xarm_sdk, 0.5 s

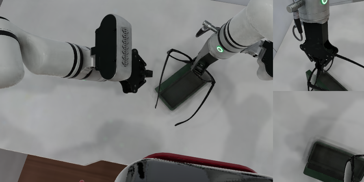R 412 -35 169, 15 21 -97, -94 32 -8, 4. L 337 75 226, 33 -59 -74, -94 -16 -29, 0. Camera 81 49 812, 34 6 -94, 18 -98 0
right.set_servo_cartesian([411.8, -34.6, 169.2, -175.4, 14.0, -107.8])
right.set_gripper_position(60)
left.set_servo_cartesian([337.2, 75.1, 225.8, -159.0, -37.4, -93.3])
left.set_gripper_position(0)

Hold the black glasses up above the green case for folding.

right.set_servo_cartesian([412.7, -24.8, 169.7, -175.8, 14.6, -111.1])
right.set_gripper_position(0)
left.set_servo_cartesian([335.0, 88.9, 234.3, -158.0, -36.9, -97.1])
